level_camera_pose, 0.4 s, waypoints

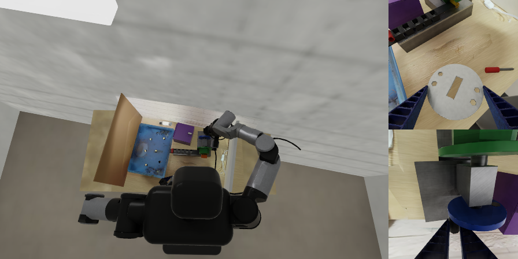R 108 1273 364, -16 99 0, -99 -16 4, 17. L -93 1300 70, 47 66 59, 76 3 -65, 92. Camera 1362, 1 95 30, 100 -1 0
R527818341484599500401484504017 L477825268547566559576503435092

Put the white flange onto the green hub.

R527818341484599500401484504000 L472816273557562554548529417060
